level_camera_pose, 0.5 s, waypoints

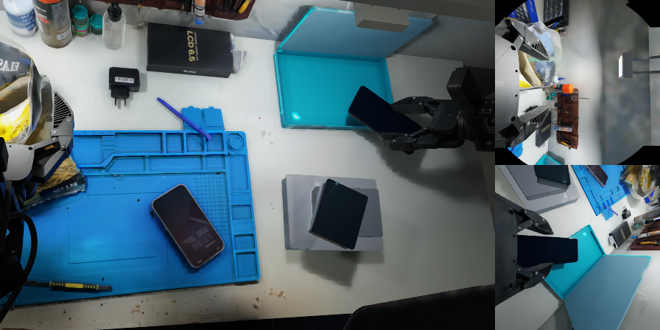R 537 786 356, -48 83 28, 50 0 86, 74. L -137 621 268, -9 26 96, 100 0 9, 108. Camera 863, 27 92 28, 96 -29 0
R634696339452583528550500586074 L466655317491526596600500509108

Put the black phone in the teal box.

R612703358447584512523500597055
